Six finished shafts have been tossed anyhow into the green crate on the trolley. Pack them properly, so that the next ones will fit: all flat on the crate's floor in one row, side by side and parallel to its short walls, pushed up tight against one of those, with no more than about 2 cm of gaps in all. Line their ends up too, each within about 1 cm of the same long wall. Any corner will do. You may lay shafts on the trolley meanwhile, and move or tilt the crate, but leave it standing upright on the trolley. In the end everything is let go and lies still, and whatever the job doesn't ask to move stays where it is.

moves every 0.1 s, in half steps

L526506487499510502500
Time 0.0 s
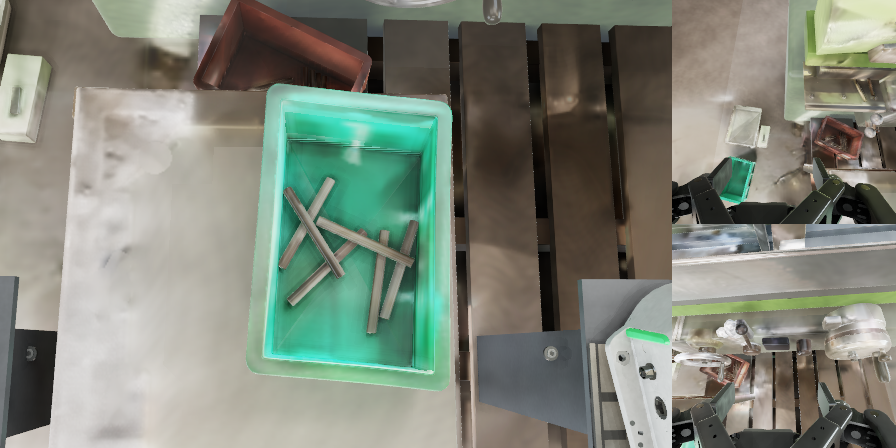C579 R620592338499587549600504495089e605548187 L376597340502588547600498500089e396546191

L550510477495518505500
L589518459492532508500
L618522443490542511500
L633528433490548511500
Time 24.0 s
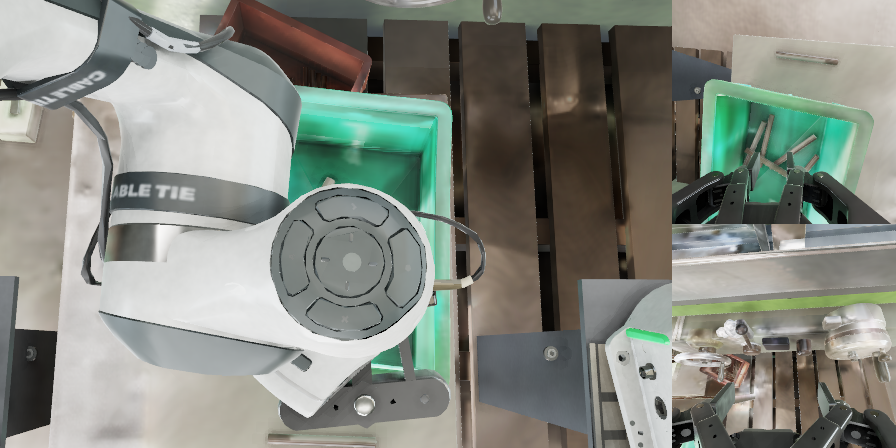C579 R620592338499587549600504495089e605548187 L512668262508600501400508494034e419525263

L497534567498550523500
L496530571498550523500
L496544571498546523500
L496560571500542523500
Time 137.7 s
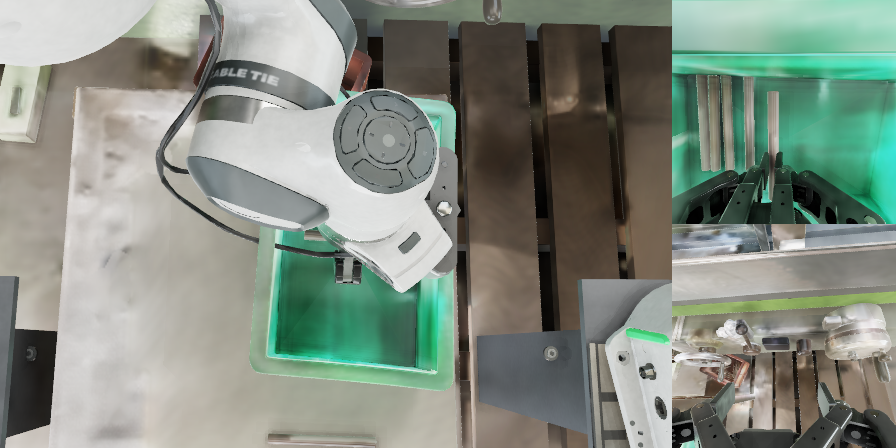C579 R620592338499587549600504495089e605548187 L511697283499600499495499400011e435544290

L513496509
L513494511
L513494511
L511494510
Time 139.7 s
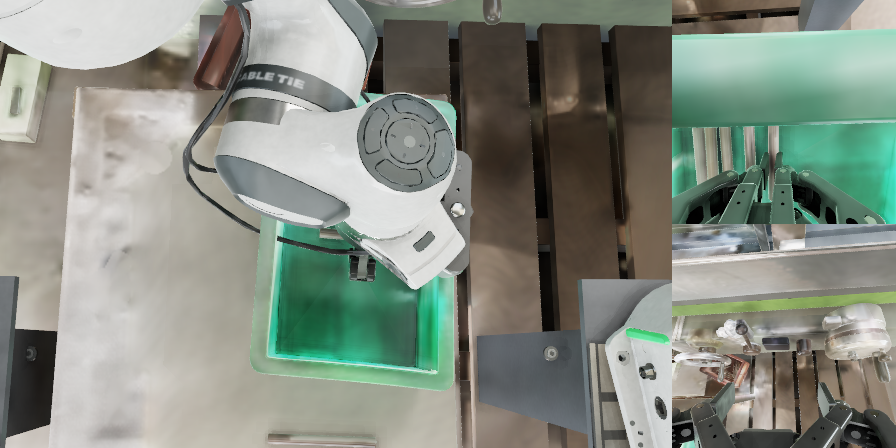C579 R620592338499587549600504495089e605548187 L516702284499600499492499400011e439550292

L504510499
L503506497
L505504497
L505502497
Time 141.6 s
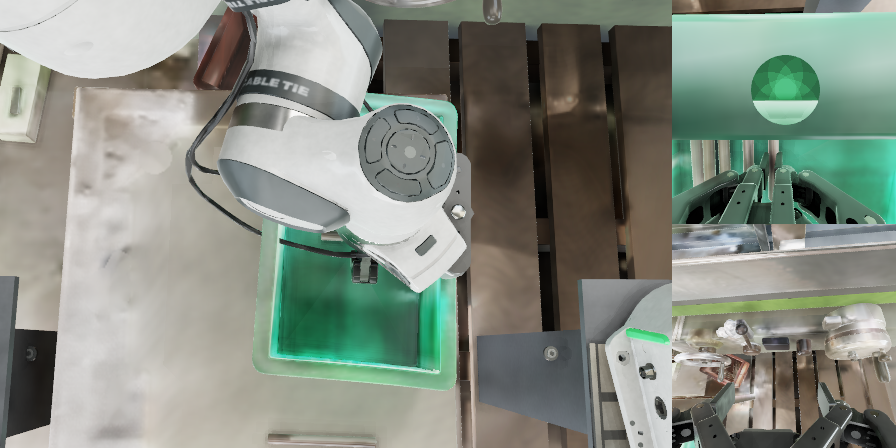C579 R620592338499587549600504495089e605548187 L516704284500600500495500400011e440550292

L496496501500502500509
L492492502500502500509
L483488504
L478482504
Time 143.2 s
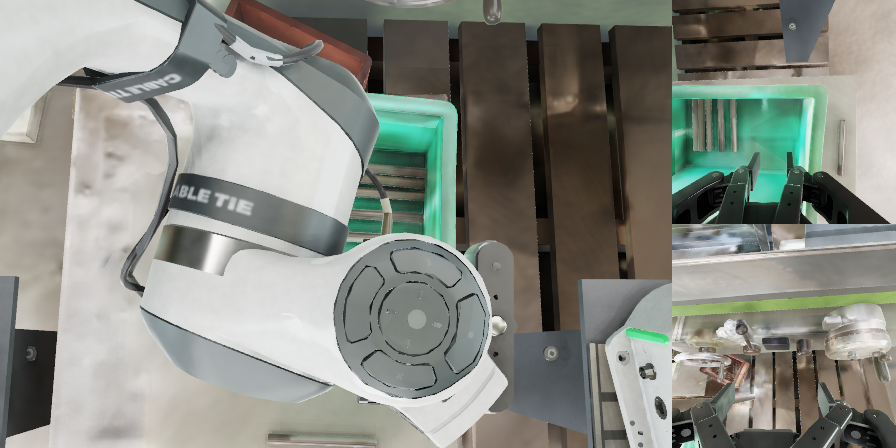C579 R620592338499587549600504495089e605548187 L515666255506600504495504400033e421526267

L437468432506502509500
L442478426506500509500
L446484425506500509500
L453500421506498507500
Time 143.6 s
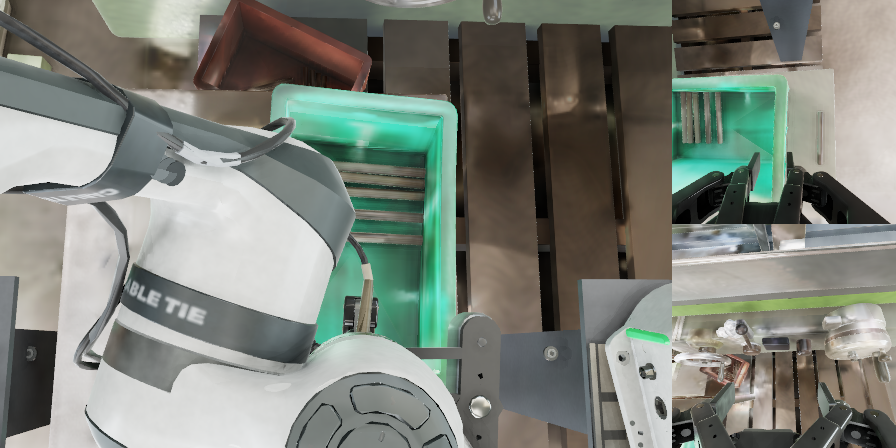C579 R620592338499587549600504495089e605548187 L511662245506600506493506400033e416523258

L458514418506498507500
L462526417505496505500
L471552437505498505500
L479578452
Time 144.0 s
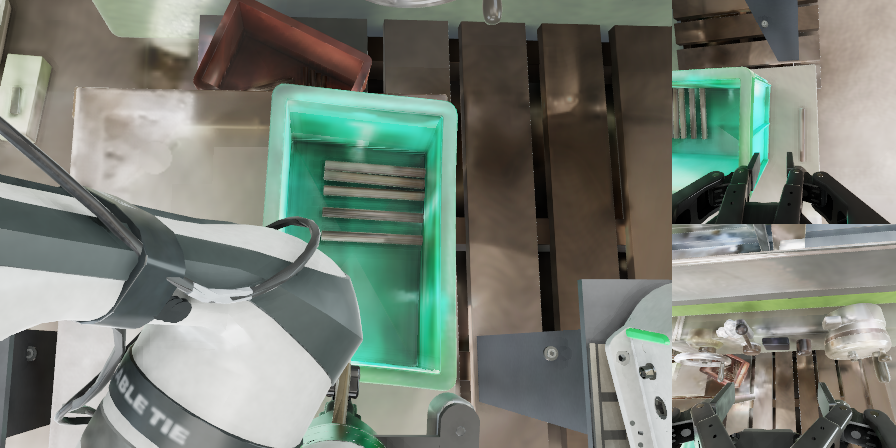C579 R620592338499587549600504495089e605548187 L508663233508599510493511401033e416523254

L485598467497498505500
L486612469493496504500
L487618466491496504500
L487614464493496504500
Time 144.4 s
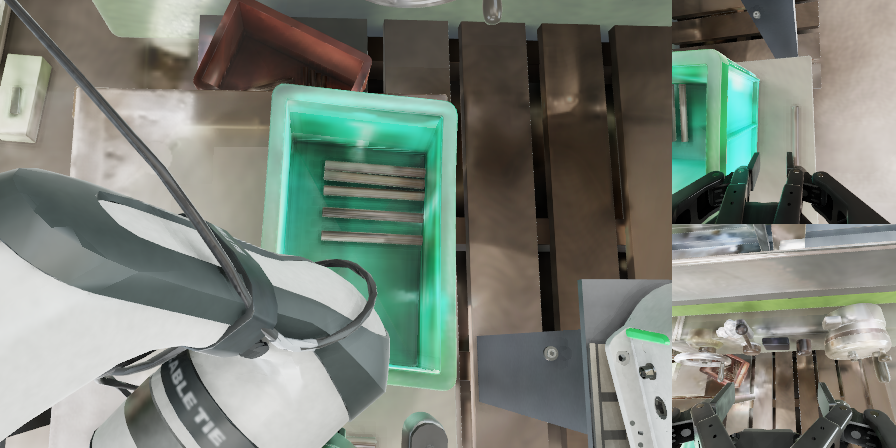C579 R620592338499587549600504495089e605548187 L505677229510599511493512401033e427528261

L493584471493498506500
L496574476495498503500
L501564487
L500560494
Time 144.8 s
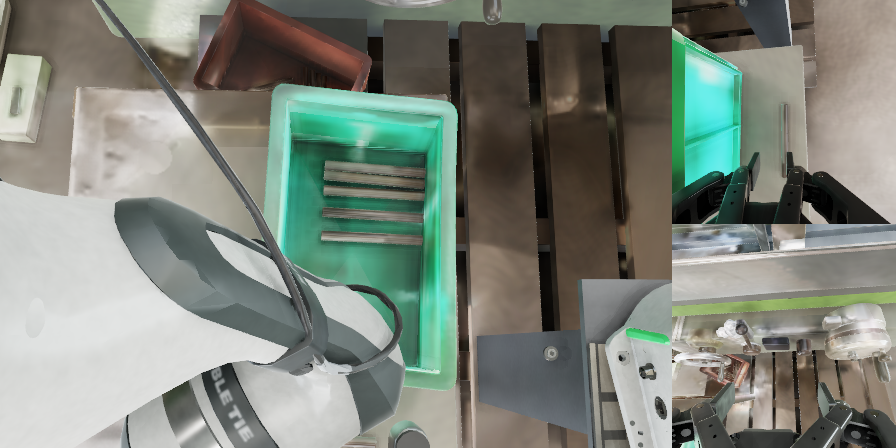C579 R620592338499587549600504495089e605548187 L504686225510599509493510401033e436534263

L498556492
L498550492
L497544495
L497540497
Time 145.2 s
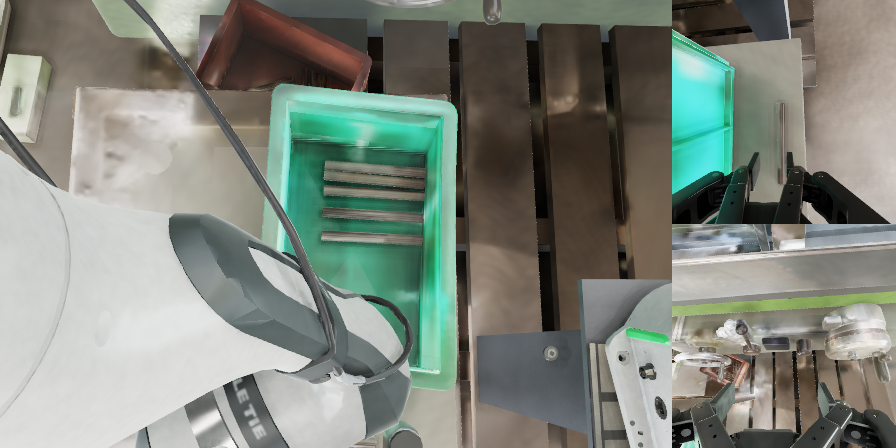C579 R620592338499587549600504495089e605548187 L504692225510599509493509401033e440537263

L496536499
L494536500
L492534500
L494530501
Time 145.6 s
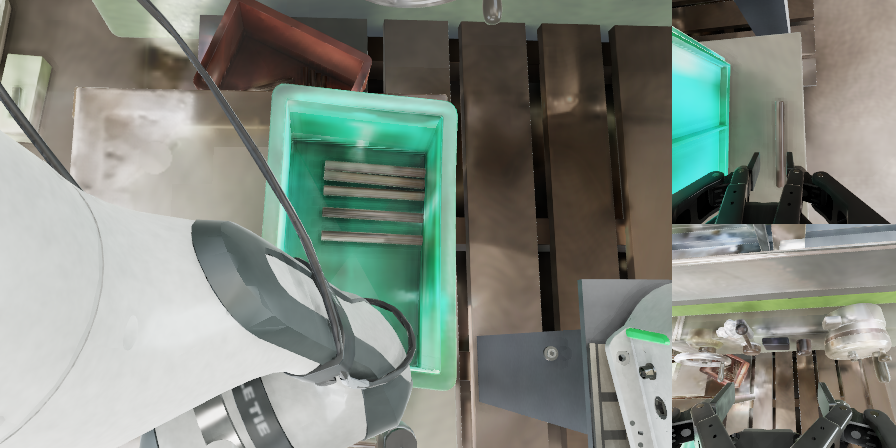C579 R620592338499587549600504495089e605548187 L503694225510599509493509401033e442538263

L496526501
L498520500
L498518500
L498516500
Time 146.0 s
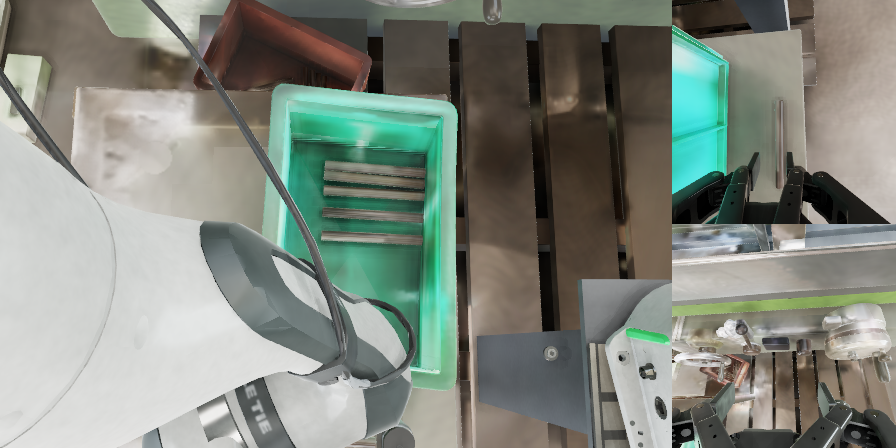C579 R620592338499587549600504495089e605548187 L503696225509599509494509401033e443539263

L498514500
L498514500
L498510500
L500506500
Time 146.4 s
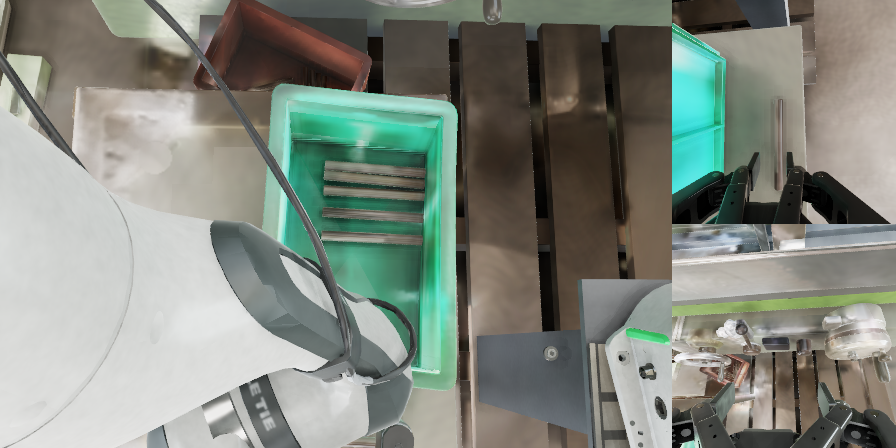C579 R620592338499587549600504495089e605548187 L503697225508599508494509401033e444541264

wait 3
L499498502
L499498502
L497498503
L497498505
L497498505
L497498505
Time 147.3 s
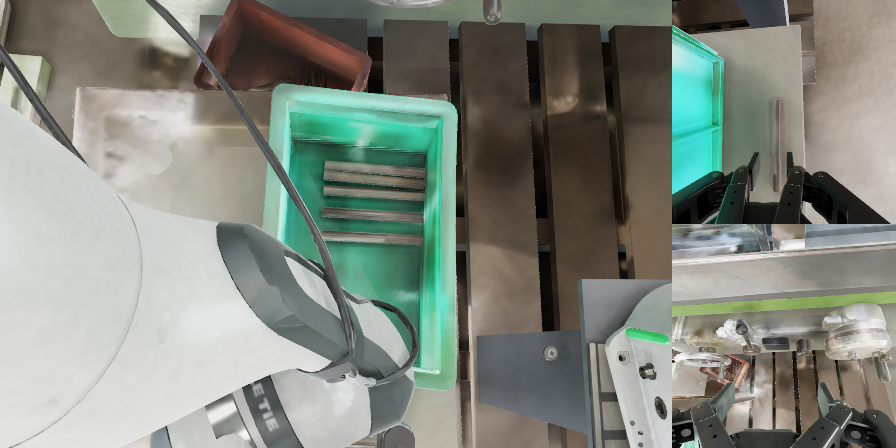C579 R620592338499587549600504495089e605548187 L503698224508599508494508401033e444541264

L499498504
L499496502
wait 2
L502510500500500498500
L505522497
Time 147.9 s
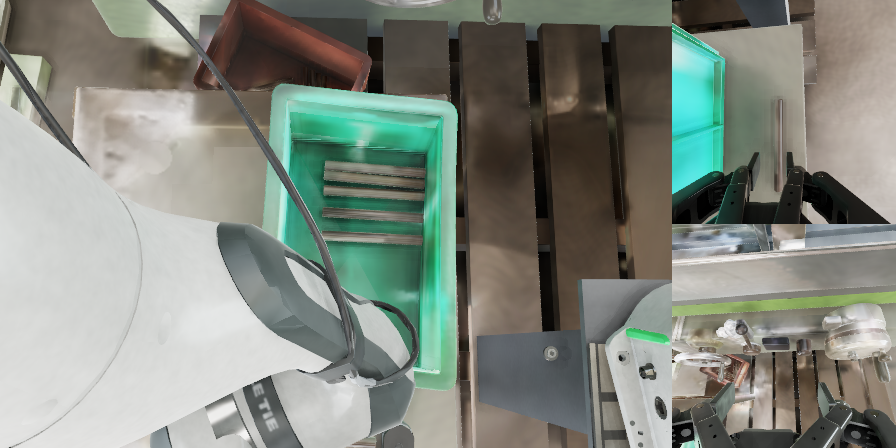C579 R620592338499587549600504495089e605548187 L503698225508599509494509401033e445541264

L505526495
L506530490
L507534486
L507534488
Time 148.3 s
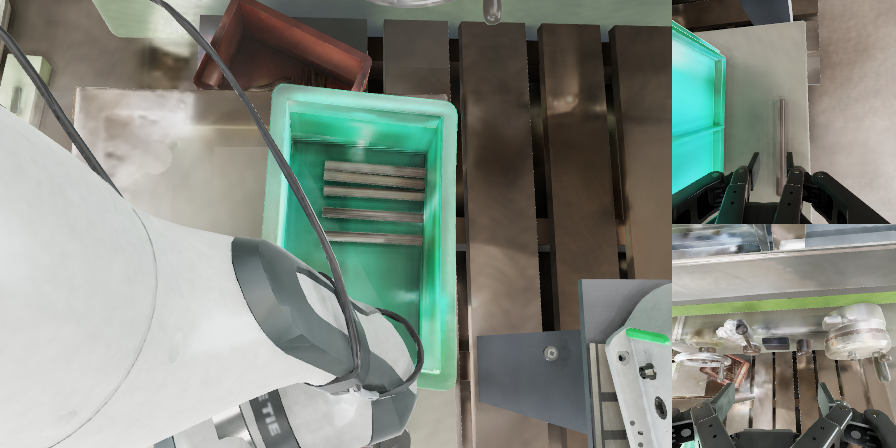C579 R620592338499587549600504495089e605548187 L503700226509599511494511401033e446542263

L505534488
L505534486494500500500
L501530489494500500500
L498528490494500500500
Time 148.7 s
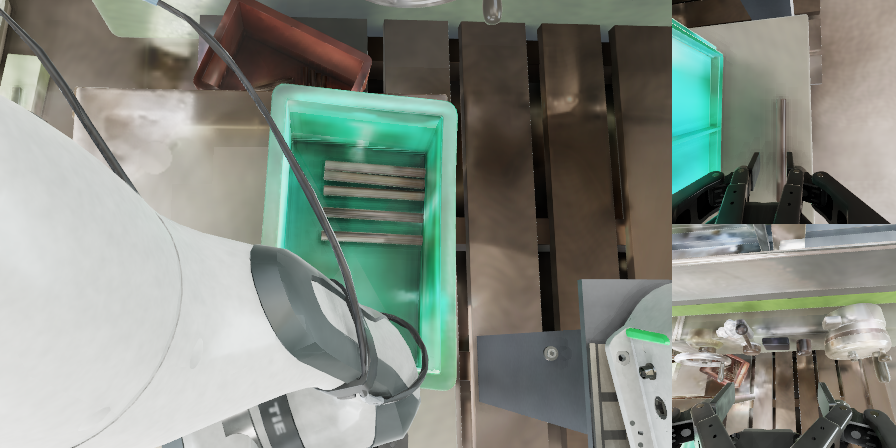C579 R620592338499587549600504495089e605548187 L503703226509599512494512401033e448544263

L499522490492500500500
L501518487492500500500
L502514485492500500500
L502512485492500500500
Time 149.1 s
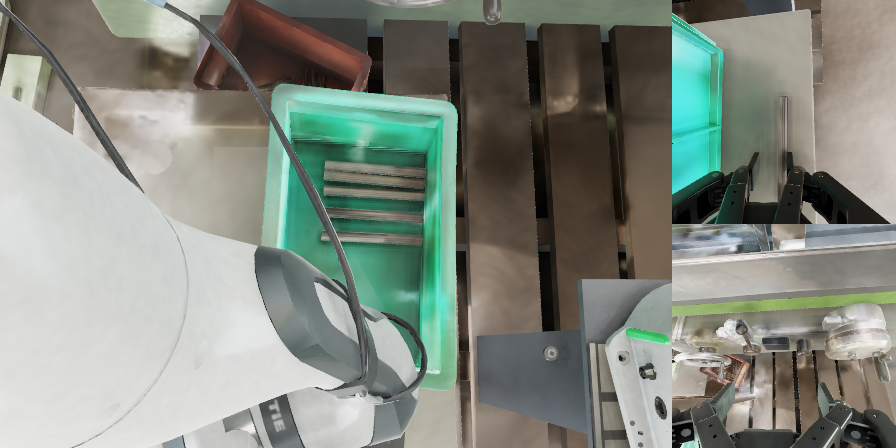C579 R620592338499587549600504495089e605548187 L502704227509599512494512401033e448545263

L504512483492500500500
L502512485492500500500
L503512487492500502500
L502510491
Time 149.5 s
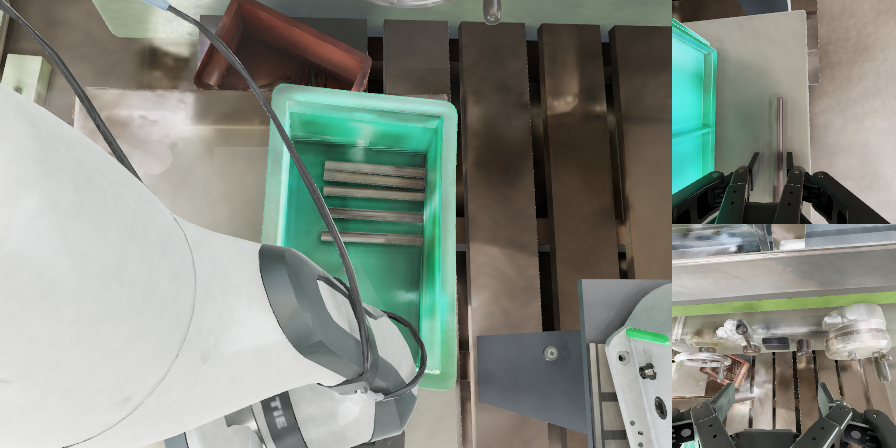C579 R620592338499587549600504495089e605548187 L502705225510599510494510401033e449545263

L501506496
hold
hold
hold
hold
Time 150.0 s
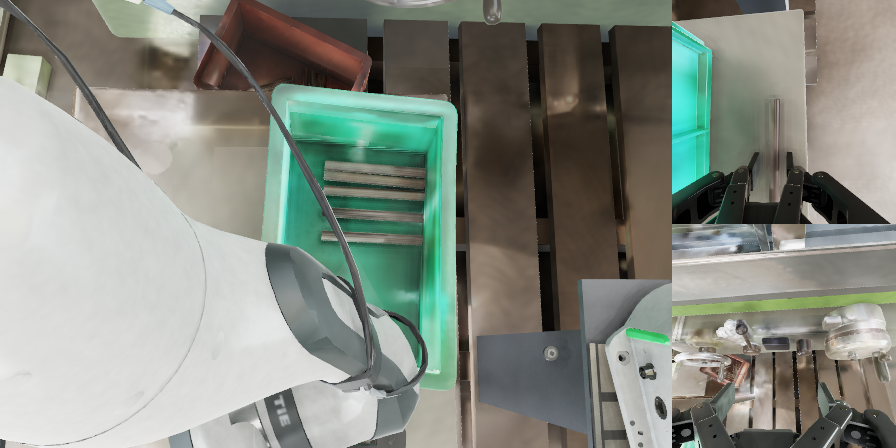C579 R620592338499587549600504495089e605548187 L503706225509599508495509401033e450546263

L499498502500502500467
L498498500500502500467
L498498500500502500470
L496498501500502500479
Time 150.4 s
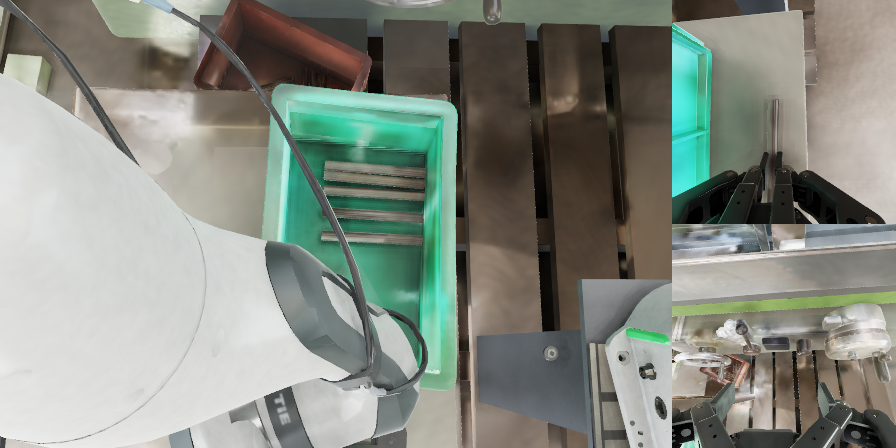C579 R620592338499587549600504495089e605548187 L503706225509599508494508401011e450546263

L496498501500500500488
L496498501500500500488
L496498501500500500488
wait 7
L495490503
L492482508
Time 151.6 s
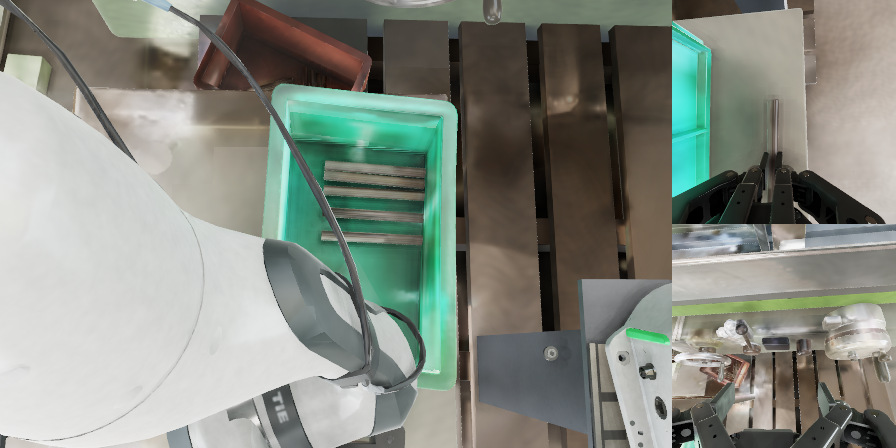C579 R620592338499587549600504495089e605548187 L502706225509599508494508401011e449546264

L494470508
L500456506
L505434503504500499490
L507416502508500498490
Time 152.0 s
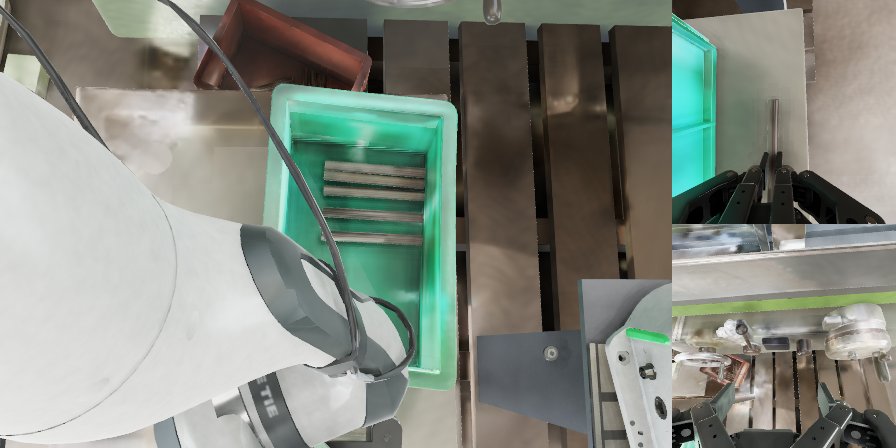C579 R620592338499587549600504495089e605548187 L501702225508599506493507400011e446543264

L507390513514500497490
L506372523520498497490
L507360542522498496490
L506354556524500496490
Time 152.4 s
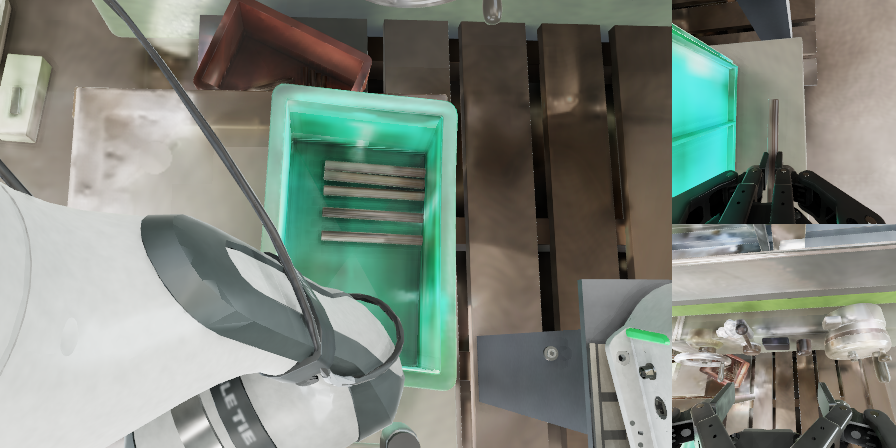C579 R620592338499587549600504495089e605548187 L503689225509599510494510401011e437535262

L505354567520500497490
L504356571518500497490
L505384585514500498490
L510414595512500499490
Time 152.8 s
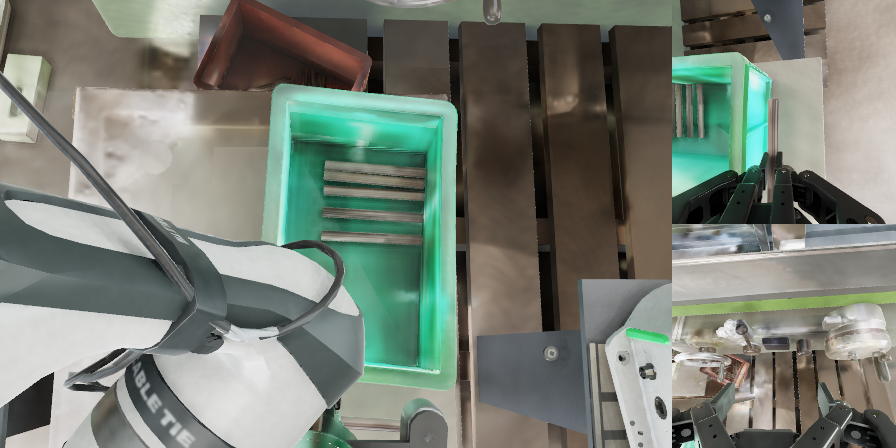C579 R620592338499587549600504495089e605548187 L505671233510598515494515401011e420525256

L508442589509500502490
L518472584503498503490
L527490580499498504490
L529500563497498505490
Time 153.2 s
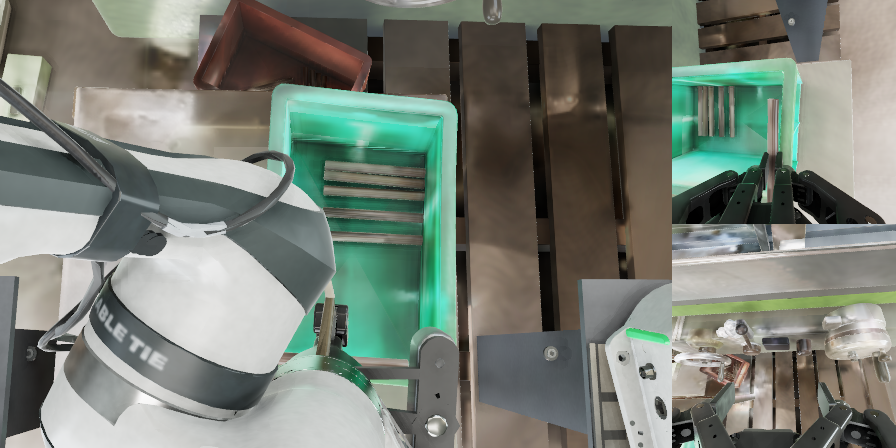C579 R620592338499587549600504495089e605548187 L507665249510598518494519402011e414522254

L531520558493500504490
L534540553491500504490
L534544543490502502490
L536560542490502502490
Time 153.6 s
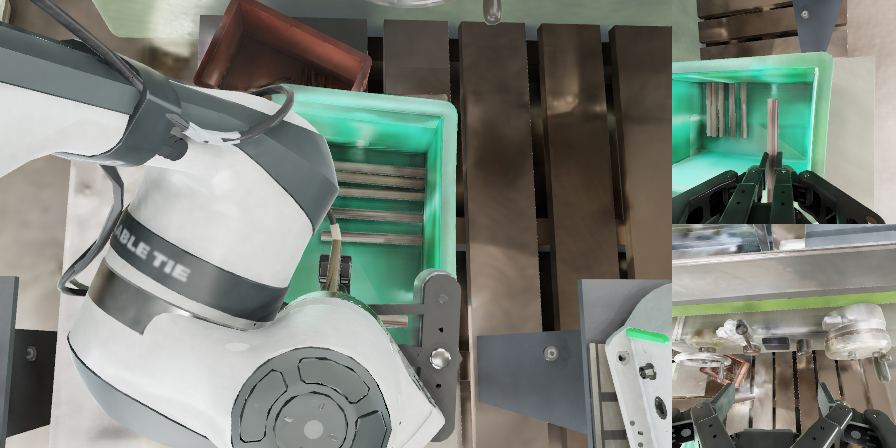C579 R620592338499587549600504495089e605548187 L507669259508598516494517402011e418524260

L538570542490502501490
L539570540490500501490
L542576543489498499490
L545576546489498499490
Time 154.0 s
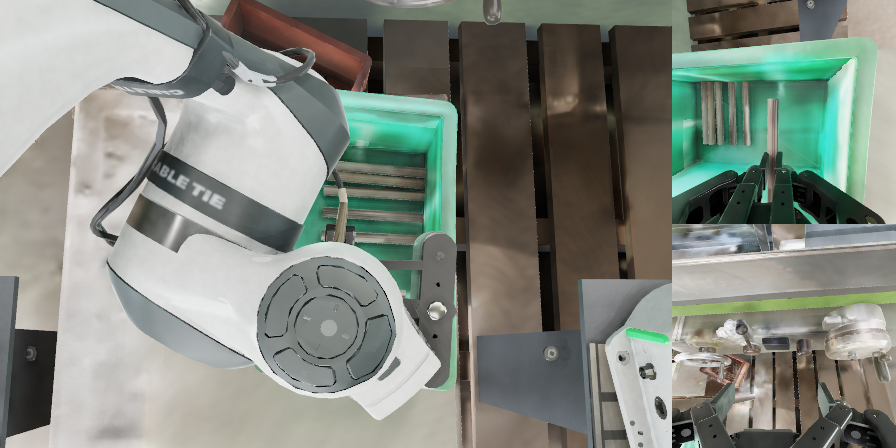C579 R620592338499587549600504495089e605548187 L509679266507599512492513401011e425529269

L546572544491498496490
L545568538493496498490
L542562528495496497490
L540552521495496497490
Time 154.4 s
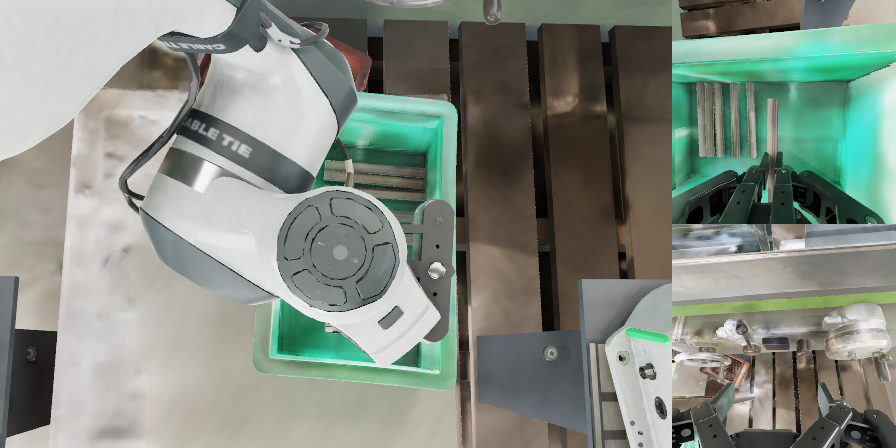C579 R620592338499587549600504495089e605548187 L511688272508599508492509401011e431535277

L539544515
L538534511
L534528510
L529524509
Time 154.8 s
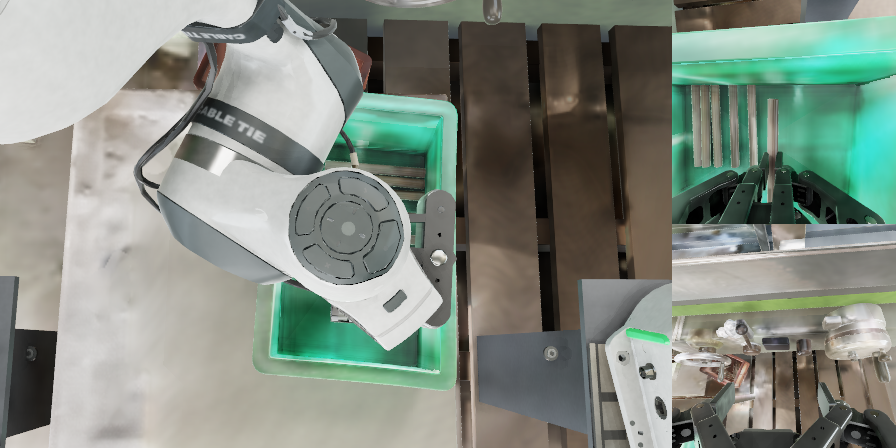C579 R620592338499587549600504495089e605548187 L512692275508599506492507401011e434539281

L527522510
L525522510
L523522511500496498490
L523520509
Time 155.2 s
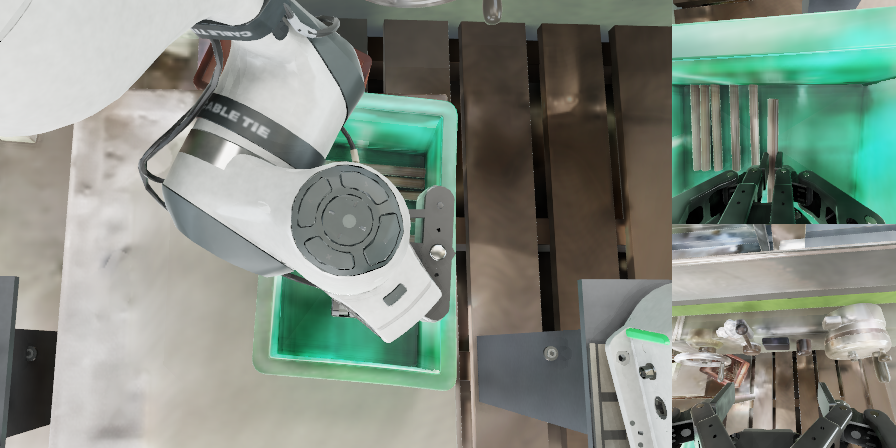C579 R620592338499587549600504495089e605548187 L512694276508600506493507401011e436540282

L524514506
L524510504
L523508502
L521506503
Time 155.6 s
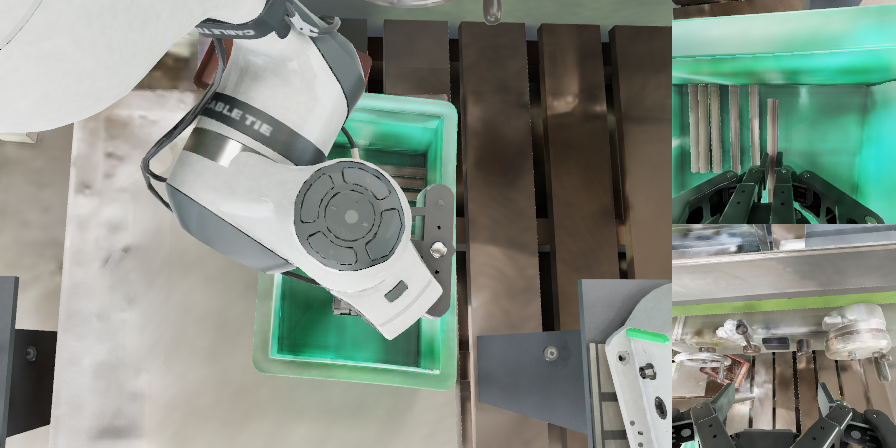C579 R620592338499587549600504495089e605548187 L513695276508600506493506400011e436541282

L521506503
L519506501
L513506501
L506504500
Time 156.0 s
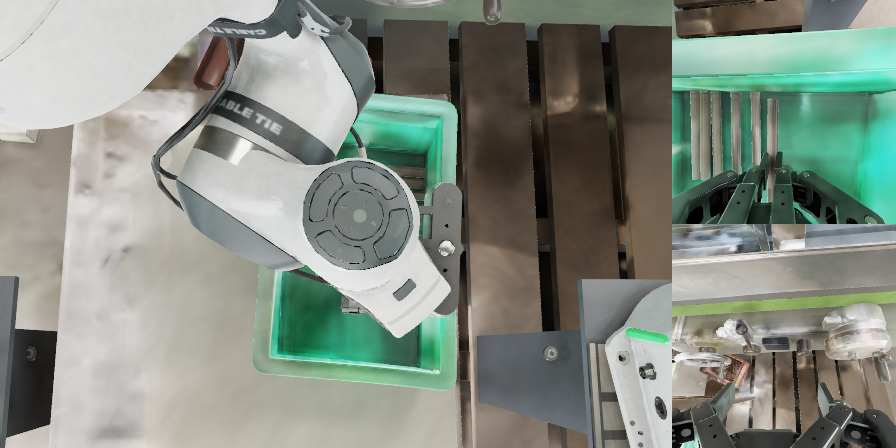C579 R620592338499587549600504495089e605548187 L515696276509599506494506400011e437542283

L502502500
hold
hold
L497498503
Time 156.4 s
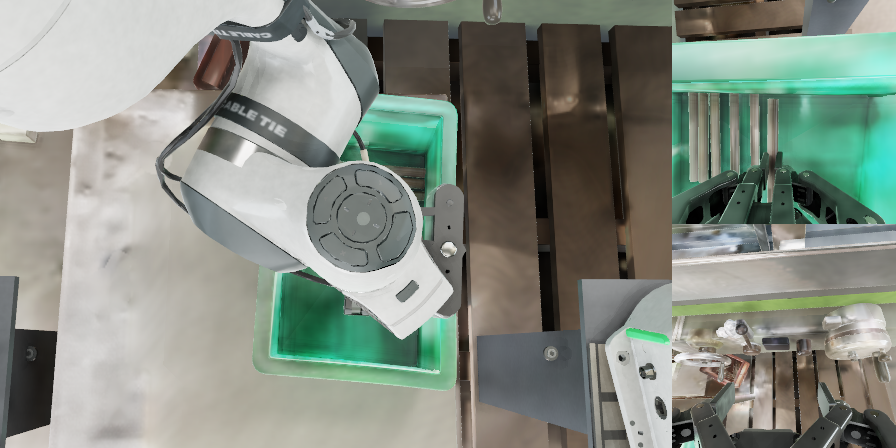C579 R620592338499587549600504495089e605548187 L516696276509599506494507400011e438543283

L497498503
L497498503
L498498500
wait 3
L506508499
L512516499
L516522498
L520526497
L520530497
